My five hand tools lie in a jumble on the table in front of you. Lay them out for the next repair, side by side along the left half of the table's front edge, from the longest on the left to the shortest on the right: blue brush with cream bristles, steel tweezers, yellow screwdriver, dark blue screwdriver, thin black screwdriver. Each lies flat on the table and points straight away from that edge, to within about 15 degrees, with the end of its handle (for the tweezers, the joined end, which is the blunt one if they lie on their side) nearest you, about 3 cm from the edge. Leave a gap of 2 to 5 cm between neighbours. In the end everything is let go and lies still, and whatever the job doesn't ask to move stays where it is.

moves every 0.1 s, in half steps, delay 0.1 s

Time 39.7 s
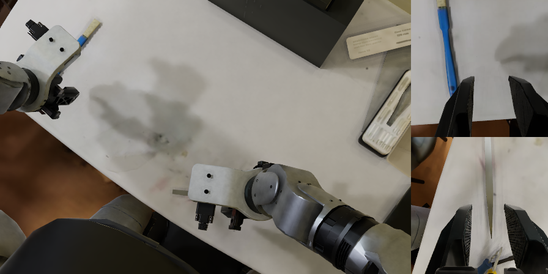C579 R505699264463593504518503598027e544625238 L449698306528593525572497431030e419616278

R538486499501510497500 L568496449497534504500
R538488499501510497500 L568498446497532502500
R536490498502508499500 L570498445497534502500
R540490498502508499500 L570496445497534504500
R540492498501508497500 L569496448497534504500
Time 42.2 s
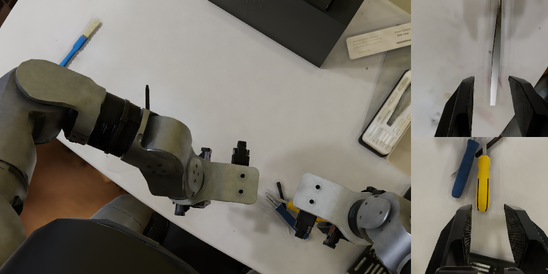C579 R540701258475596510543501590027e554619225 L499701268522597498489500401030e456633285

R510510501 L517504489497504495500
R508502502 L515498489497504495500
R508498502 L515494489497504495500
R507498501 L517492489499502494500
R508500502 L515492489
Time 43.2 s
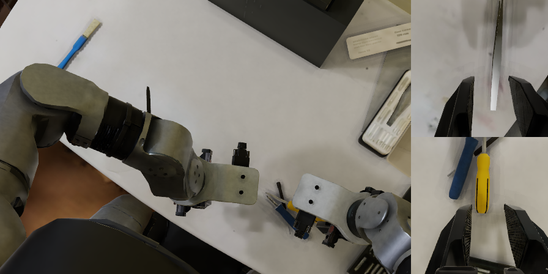C579 R540703258476596510543501590027e553621226 L499703267523597497489500401030e456634284

R509498500 L515490489
R509498500 L515490489
R507498501 L515490489
R509498500 L515490489
R507498501 L515490489
R507498501 L515490489
R507498501 L514492492
R507498501 L512494493
R507498501 L507496496
R507498501 L505496497
R505498502 L504496500
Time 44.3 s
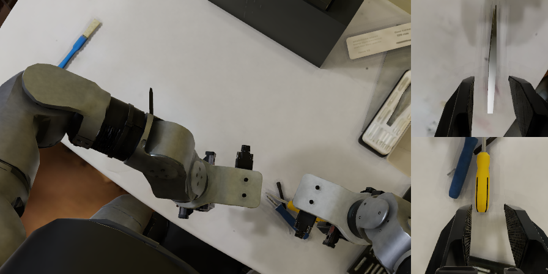C579 R540703258476596510543501590027e553621226 L500702266524597496488499401031e457634284

R505498502 L504498500
R505498502
R505498502
R505498502
R505498502
R504498503
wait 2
R502512499 L499512498
R502526499502502499500 L495526496
R503532496500504500500 L493534495
R502530495 L490534494
R503522498 L492528498
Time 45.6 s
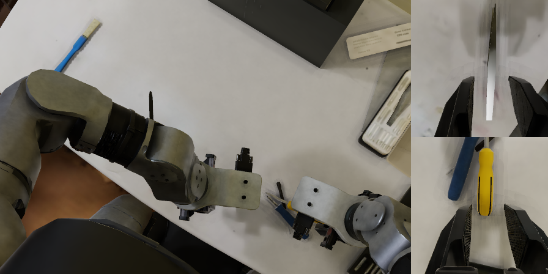C579 R540706257476597510544502590027e551624226 L500706266525597496488499401031e457635283

R502518499 L495522498
R503512501 L495516498
R500508500 L495512498
R500506500 L494510497
R498506501 L494510497
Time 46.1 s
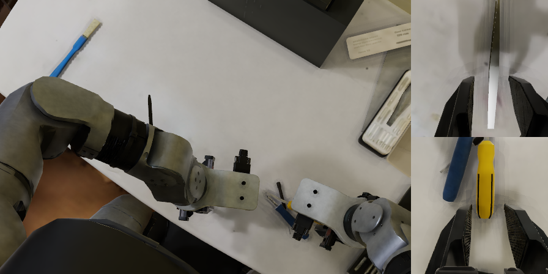C579 R541709257476597511545501590027e550626226 L500709266525597497488500401031e457636281

R497506499500500500472 L495508496501500502470
R496504497500500500472 L495506496501500502470
R498502497500500500486 L494504497500500500484
R500502496500502500487 L494504497498500501494
R499502494500502500487 L494504497498502501494
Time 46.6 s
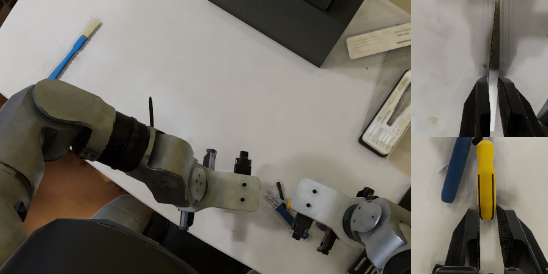C579 R541710257476597511544501590013e550627227 L501709266525597497488500401007e458637281

R498502497500500500487 L494504497501502502494
R491492500499502503490 L498490492498500501494
R481482504501502506490 L501476486496500500494
R481460504501502506490 L502454483493500499494
R489442504 L500440491
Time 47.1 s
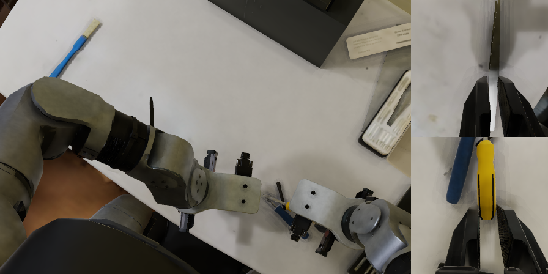C579 R540708257476596511545501590013e551625226 L501707265526597496488499401007e457636282

R494460501 L495462496
R494488497498500501490 L493490495499500503494
R501506497 L490510503
R505508497499498498490 L490514506504500503494
R503506496 L490512503
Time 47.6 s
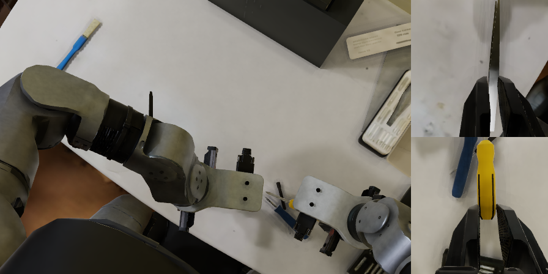C579 R540702257476596512545500589013e553620225 L501702265526597496488499401007e456634284

R503504496 L494508501
R498504497 L496504497
R500504496 L495504498
R498504497 L495504498
R498502497 L496504497
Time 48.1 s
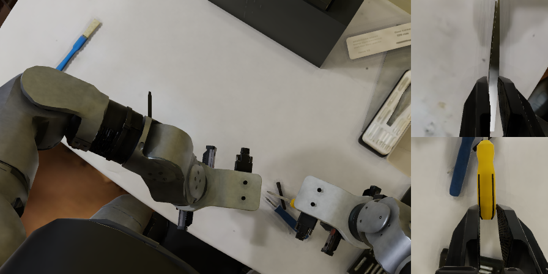C579 R541703257477597512545500589013e553621225 L500703266525597497488500401007e456634284

R498502497 L496504497
R497502495 L495504498
R500504496 L496504497
R498502497 L496502497
R500502496 L496504497
R498502497 L495504496
R498502497 L496502497
R498502497 L495502496
R498502497 L495502496
R498502497 L495502496
R498502497 L495504496
R498502497 L495502496
R498502497 L496502497
R498502497 L496502497
L496502497
L496502497
L496502497
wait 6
R487500505500518500490 L482500517500490500494
R472498511500534500490 L463498532500478500494
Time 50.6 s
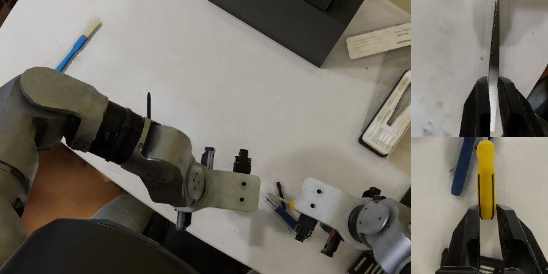C579 R541703257477597511545500589013e553621225 L499703265525597497488500401007e455634284

R461496517500546500490 L454496541500472500494
R459494521501548502490 L461492538498470497494
R458494519499548503490 L461492538498470497494
R461494520499548503490 L460492539498470497494
R459494521501548502490 L460492539498470497494
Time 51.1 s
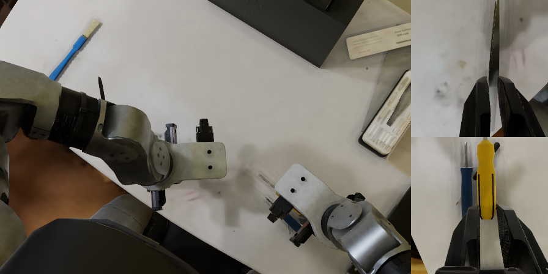C579 R533703259482597518571500571013e552624225 L488703275524597503509501400007e444631285

R461494520500548500490 L459494541498470497494
R459492521499548503490 L458494539496470497494
R459490521499548503490 L459494541498470497494
R461490520501548502490 L457494542499470498494
R459490521501548502490 L455496543499470498494
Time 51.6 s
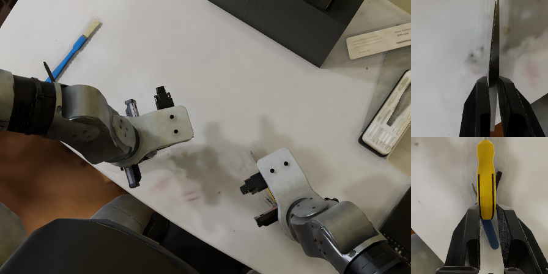C579 R524703263490597522591499542013e548630225 L478702284523597508531501405007e434627284

R459490521501548502490 L455496546499468498494
R459490521500548504490 L451496548499466498494
R465492519499548503490 L451496548499466498494
R463492520501548502490 L449498549500466500494
R462492521501550502490 L449496552500468500494
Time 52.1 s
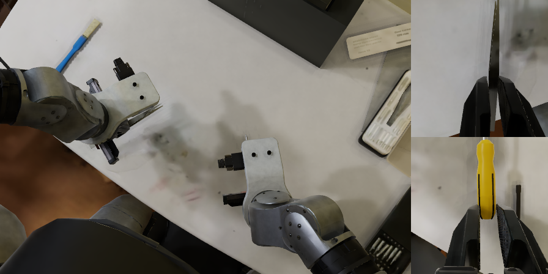C579 R515702267499597525600499509013e541638225 L467701293521597513551500414007e427623283

R462492519501550502490 L447496553500468500494
R464492518501550502490 L445498553500466500494
R462492519502548503490 L444498552500466500494
R461498517502546503490 L442502553501466502494
R468502516501542502490 L447504548503468501494
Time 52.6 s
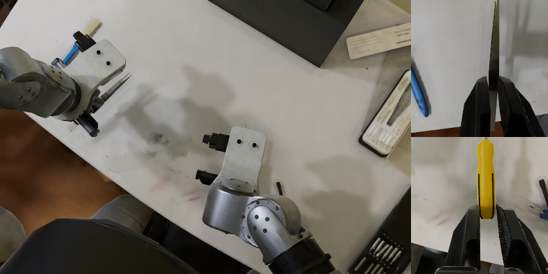C579 R507701271508597524596499472013e531644226 L457701303519597516569499427007e425620282

R475504512500532500490 L457504538503474501494
R487512510500520500490 L470512528503482501494
R490518506501512502490 L476518523501486502494
R489520504501506502490 L477520520501488502494
R486518503501504502490 L476518518501490502494
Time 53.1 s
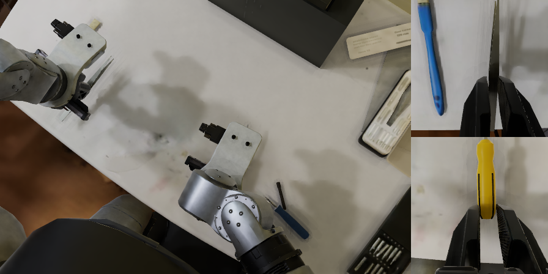C579 R504704273513597522589498454013e524646227 L452704308517597518578498437007e425622281

R487514501 L478514514502492503494
R487512501 L481514511502496503494
R487512501 L483516507
R487514501 L485518506
R488512502 L483514507
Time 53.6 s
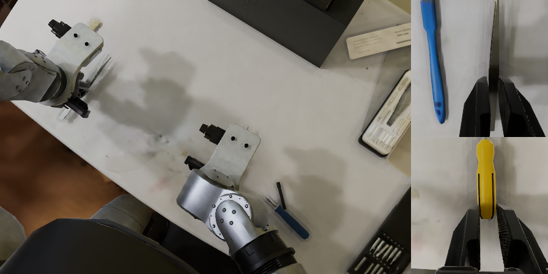C579 R504708273514597521587498451013e522646227 L451707309517597519579497439007e427625281

R488506502 L483508507
R486500503 L483504507
R487498505 L486502503
R488498502 L486502503
R486496503 L486502503
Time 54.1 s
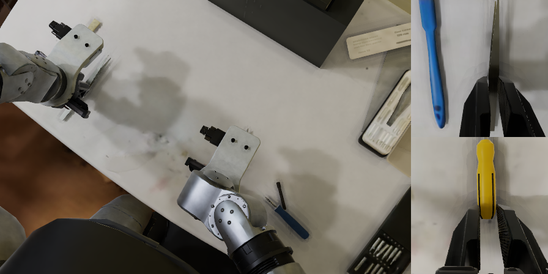C579 R504710272514597520587498451013e521646228 L451709309517597519580498439007e427626281

R487496505 L487500505
R487496505 L487500505
R486496503 L487500505
R486494503 L487500505
R486494503 L487502505
R486494503 L487500505
R486496503 L487500505
R486496503 L487500505
R486496503 L485500506
R488496502 L487500505
R488496502 L487500505
R486496503 L487500505
R488496502 L487500505
R486496503 L487500505
R486496503 L487500505
R488496502 L487500505
R488496502 L487500505
R486496503 L487500505
R486496503 L487500505
R488496502 L490500503
R486496503 L492500502
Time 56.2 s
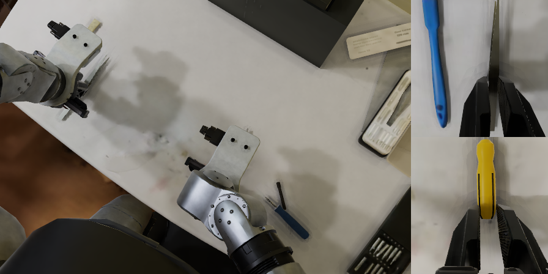C579 R504710273514597521587498451013e521646228 L450709310516597519580498440007e427626281

R486496503 L494500501
R488496502 L494500501
R488496502 L490502503
R486498503 L487502505
R478490501502498508521 L499498498497496499521
R470484499500498512521 L517494486494494494521
R470470500500498512515 L516480487494494494515
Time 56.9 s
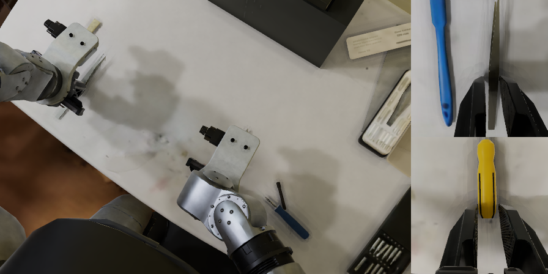C579 R503709273513597521587499451024e522646227 L449709310516597519580499441019e427625281

R479460500499498510500 L512466493497496495500
R502440495501486506500 L530446483
R519422489500474504500 L561434466503496496500
R527436487502466503500 L584450453503496494500
R520456491504464507500 L589472450504494491500
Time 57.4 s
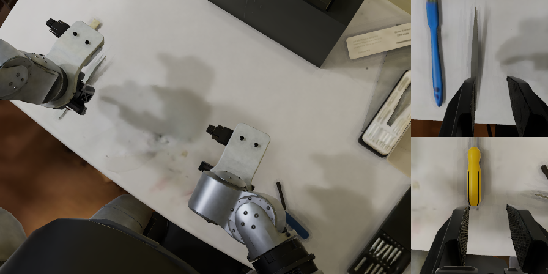C579 R507699271511597521591499458032e528645225 L454700306515597520582499443027e424620281

R522474490503466505500 L581486453503494494500
R510482494501476506500e514496488 L558490468502494495500
R510484494501476506500e511498487 L557492471504496495507
R522484495503474505500 L564492467504494495507e514544488
R539482492504468500500 L579492456505494493500e521554484
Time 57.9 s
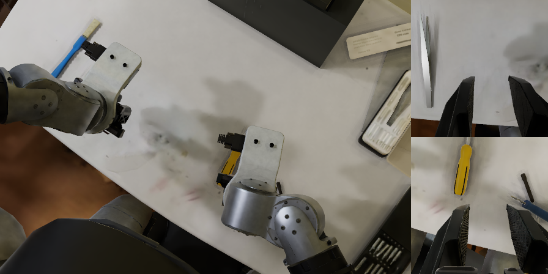C579 R513695268504598522597501477032e535643222 L468698298516596524584499446032e425624280

R521486497504478503500 L554490474504496495500
R517486497504476503500 L554488481507498496500
R525486495504474503500 L561492470507496496500
R537484493503470501500e528480489 L581490457508496493500
R519488494502478503500e514490492 L553492473507498496500
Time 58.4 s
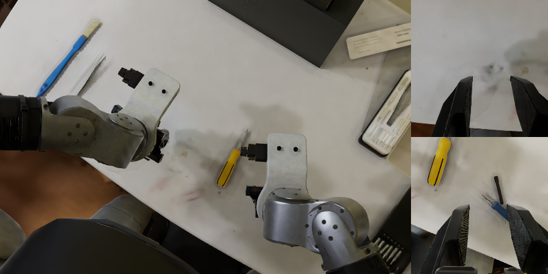C579 R522693266501597523600500496032e542638220 L481697290517595527586499449034e431634278

R523486496504478503500 L552492474505498497500
R533486493503474501500 L560492469505496497500e543544474
R541486491503470498500 L577494457506496494500e558552465
R520490496503476501500 L548494480508496498500
R518492492503480501500 L540500485509498500500
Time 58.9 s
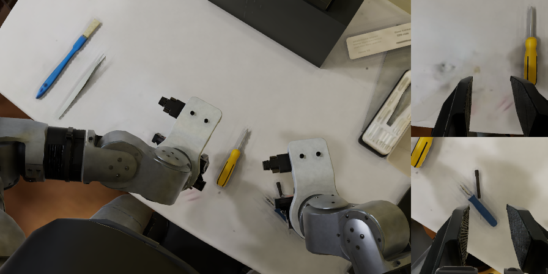C579 R530691264497597524599500513032e548632218 L495697281518594530587499451034e441643273

R518490495501480502500 L541504479506498499500
R525490495502480499500 L549504473
R517492497503482501500 L539504480503498498500
R514494497503486501500 L531504482
R510494501503488501500 L530502483
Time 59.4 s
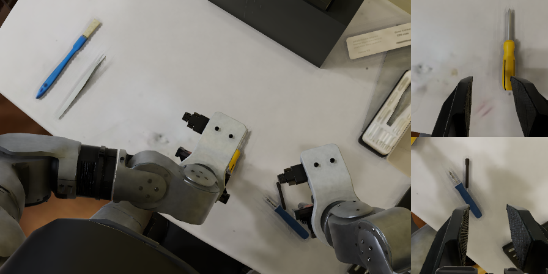C579 R535690261493597523596501527032e552627217 L502699278516592535589502454034e449646269

R508494502503490501500 L524500486503500496500
R504494503 L519502489
R502496503 L514506492
R498496505 L511510491
R501496506 L512512489
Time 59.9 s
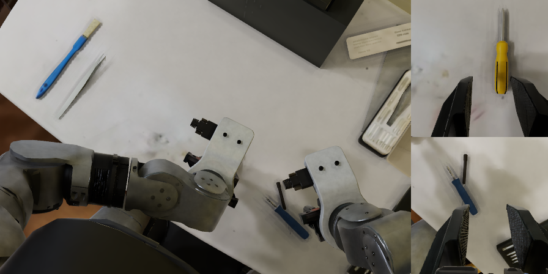C579 R536690261492597523595501531032e553625216 L504701277515592537589503455034e451647268

R500494504 L512506489
R500496504 L512500489
R500496504 L512496489500504496500
R500496504 L512496489499504494500
R500496504 L512496489497502495500
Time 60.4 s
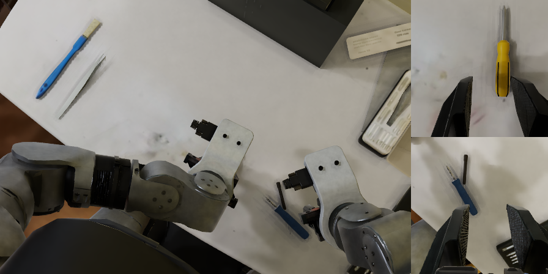C579 R536690261491597523595501531032e553625216 L504702277515592537589503455034e452647267

R500496504 L512496489
R500496504 L510494490
R500496504 L510494490
R500496504 L512494489
R500496504 L512494489
R499496503 L512494489
L512494489
L512494489
L511496491
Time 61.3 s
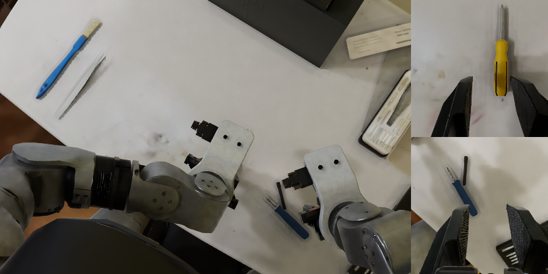C579 R536689261491597523595501532032e553625216 L504702277516592536589503454034e452648267

L508496493
L504498495
L503498496
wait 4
L506512499
L509526500
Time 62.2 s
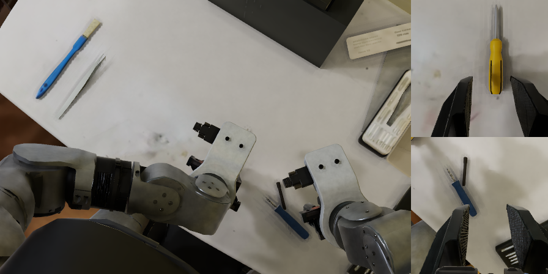C579 R536689261492597524595501531032e553625216 L505702276518592536589501454034e452648267

L510534501501498502500
L510530506504496503500
L507522508
L500518509
L499512507
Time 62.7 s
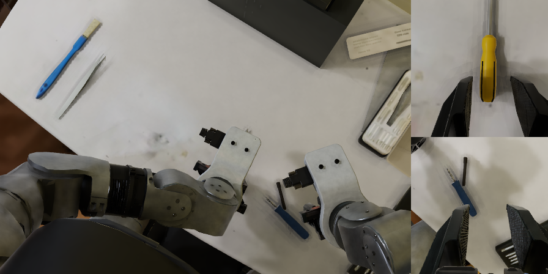C579 R536689261492597524595501531032e553625216 L507708275517592535590500456034e456648265

L502508503
L501506502
L502504503
L502502503503502501467
L501502502503502501467
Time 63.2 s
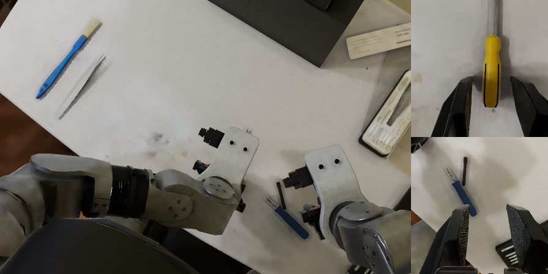C579 R536689261492597524595501531032e553625216 L507710276516592535590501456027e456649264

L501500502502502499481
L503500501502502499487
L503500501503502501487
L501500502503502501487
hold
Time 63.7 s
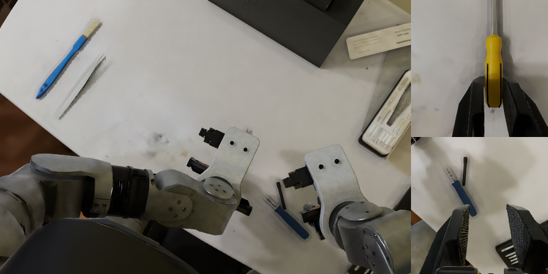C579 R536689261492597524595501531032e553625216 L507710276517592535590501456014e456649264

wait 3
L502490495497500499490
L503480485490500499490
L505458484490500499490
L503444489493500499490
L502460499500500500490
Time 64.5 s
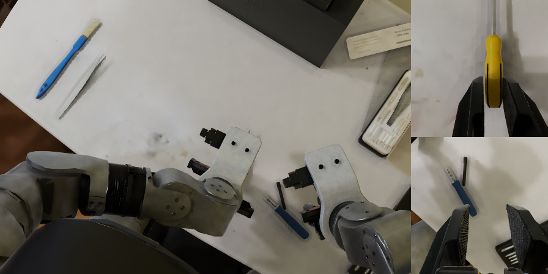C579 R536689261492597524595501531032e553625216 L508705274517593533590500456014e455648265

L501484506503500498490
L498502513507500501490
L498504513507500501490
L498504508
L500500504
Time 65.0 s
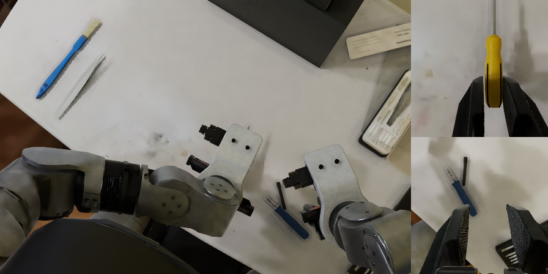C579 R536689261492597524595501531032e553625216 L507703276517592536590501455014e454648266

hold
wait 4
R500504496500494500500 L475498512500504500490
R499508489500488500500 L446496523500506500490
R497512486500482500500 L430494526497508499490
R496514484500480500500 L433494519496508497490
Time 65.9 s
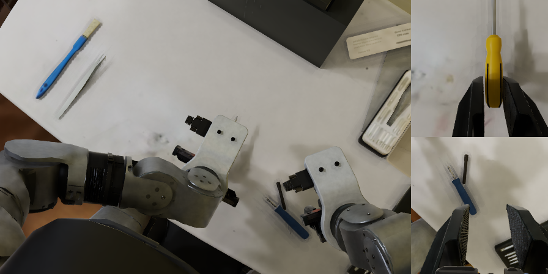C579 R536690260490597524594501535032e553625216 L501703280516591538589503454014e448646269

R496514484499478498500 L435494518495510496490
R497512486501478497500 L433494519496508497490
R497512486502478499500 L432494522496508497490
R497512486502480499500 L434494521495508496490
R494512485500480500500 L430494523496508497490
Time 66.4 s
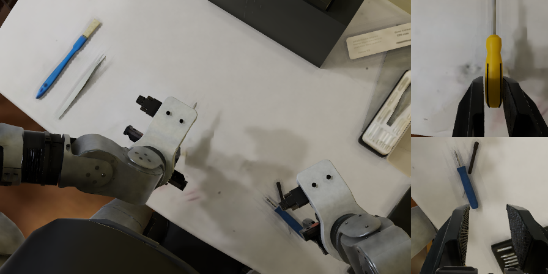C579 R536692257487597522588501548032e554623214 L484702286520591536585502448014e433640272

R494514485500478500500 L431494525496508497490
R496516484499478498500 L430494527497508499490
R497516486499478498500 L429496528499508498490
R500522484499480498500 L425498530499508498490
R503526485499482498500 L431502532
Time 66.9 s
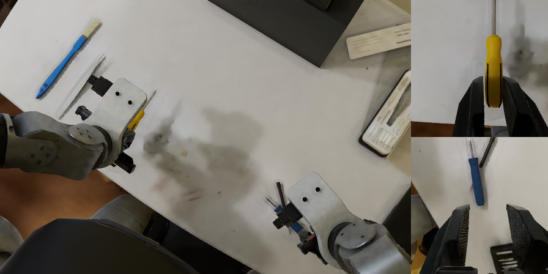C579 R534695254484597520580501560032e554623213 L468701291523592532582500442014e422629274

R503526485499484498500 L435504532503504501490
R501524486499488498500 L444504527
R497524490500492500500 L454512524
R497522495 L463518520502500503490
R499520494 L469522518
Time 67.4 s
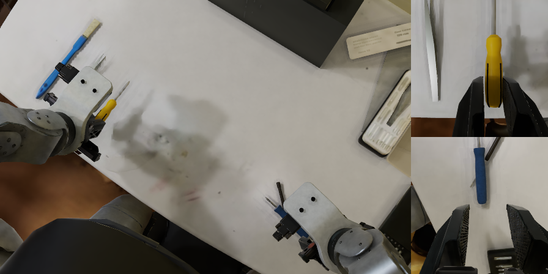C579 R535699252482596520574500567032e554624213 L458702295525592531579498439014e418624273

R500518496 L471520509
R499516494 L476516511
R499512494 L478516510
R499508494 L481518506
R499506494 L482518505
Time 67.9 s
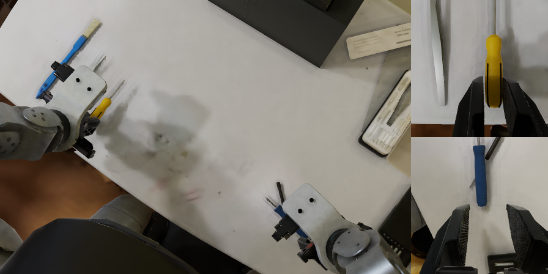C579 R535701252483596520574500567032e553625213 L456706296526592531579498439014e418626272

R499504494 L483516507
R497504495 L483510507
R499504494 L483504507
R499504494 L485500506
R499504494 L485500506
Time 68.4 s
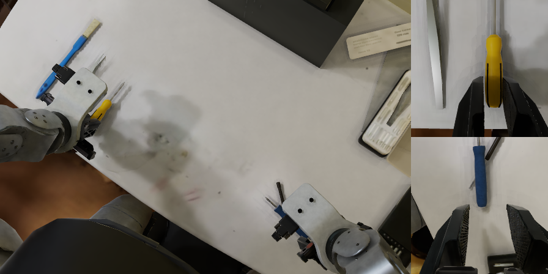C579 R535702252482596520574500567032e553625213 L455708296525592531579499439014e419628272

R499504494 L487500505
R499504494 L485500506
R500504496 L485500506
L487500505
L485500506
L485500506
L487500505
L485500506
L487500505
L487500505
L487500505
L487500505
L487500505
L487500505
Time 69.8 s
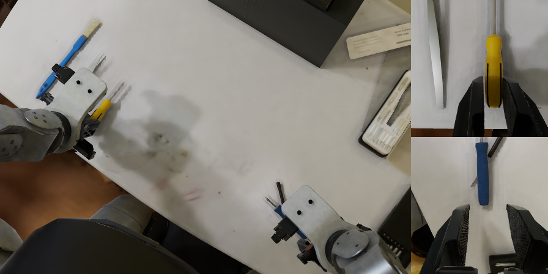C579 R535702252482597519574500568032e553625213 L455708297525592531579499439014e419628272

L489502504
L490502503
L492500502
L497500502
L497500502
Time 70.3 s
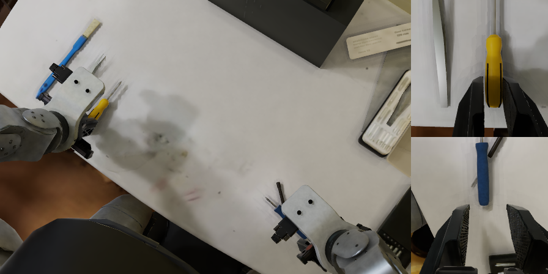C579 R535702252482597519574500568032e553626214 L454708297524592531579500439014e419627272

L497500502
L497500502
R487512510500498500490 L497502502
R477526520500494500490 L497506502
R472530525499492498494 L503502494496498497521
R481526524498494497500 L513496486493494495521
R491520517 L513480486494494494515
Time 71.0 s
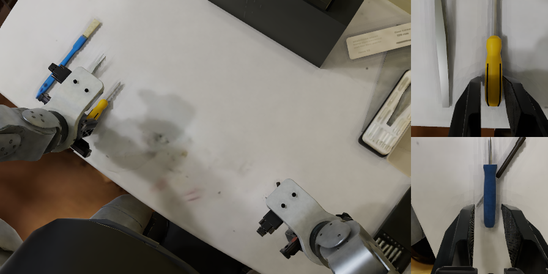C579 R529706255481596518571501570022e551629217 L454709297524592531580499440025e419627272

R503516505 L507466492496496497500
R508510502 L503460496
R503506501 L508460493
R500506500 L515466494
R498504501 L521468497499500498500
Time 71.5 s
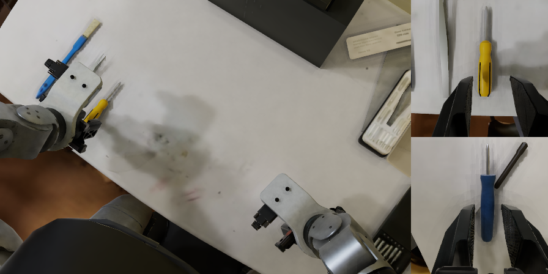C579 R529709256482597518571501571022e549631220 L455701296525592530581498441033e417623273

R500504500500500500477 L531478499501500497500
R500502500500500500477 L538484502505502497500
R500500500500498500488 L540494503
R500500500500498500488 L545498502505502497500
R500500500500500500488 L541502504
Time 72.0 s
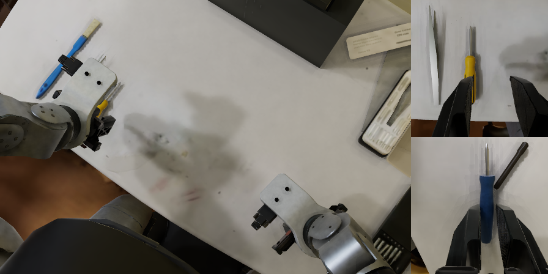C579 R529709256481597518571501571012e548632220 L462698297526591533580498440033e418623274

L539502504506502499500
R489486504502502503490 L535504506506502499500
R477472508502502508490 L537504505506502499500
R480460509502502508490 L525502504
R490456508 L511502503
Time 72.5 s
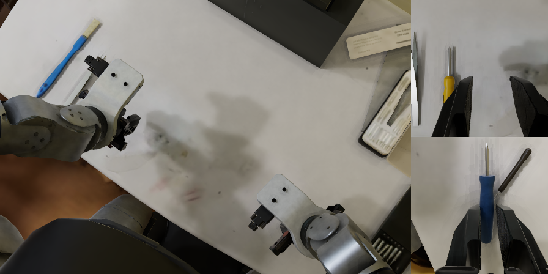C579 R527707256479596517570502571012e549631219 L471698298528589536580499440033e422627275

R497460506
R494466506 L504500500
R495476507 L506498499
R500488504 L506498499
R508498502501500497490 L506498499
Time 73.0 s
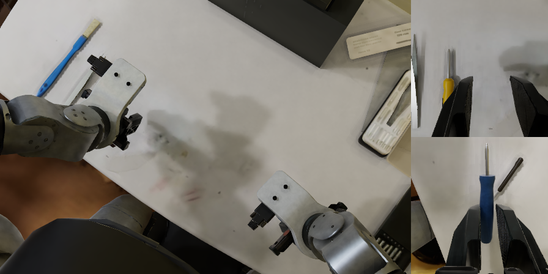C579 R526701256479596518571503571012e551628219 L471699298527589536580500440033e422628275

R513502502 L506498499
R514506501499500494490 L506498499
R514508501501498493490 L506498499
R512504500 L504498500
R505500502
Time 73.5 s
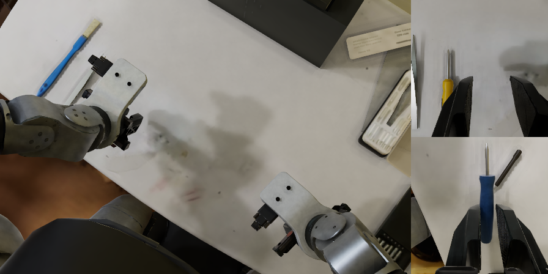C579 R528702256481597517571502571012e551628219 L471699298528589536580500440033e422628275

R502498503
R502498503
hold
R502498503
R502498503
R502498503
R502498503
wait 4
R492498507500516500490
R484498513497532499490
